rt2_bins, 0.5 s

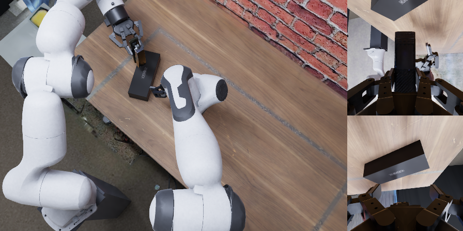R 527 282 151, -12 72 -68, -99 -2 14, 85. L 543 413 231, -30 -88 -36, 95 -32 0, 35. Camera 184 -79 1325, 22 19 -96, 65 -76 0

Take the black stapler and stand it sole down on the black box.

0 142 121 164 165 147 114 0 129 125 128 103 159 147 254
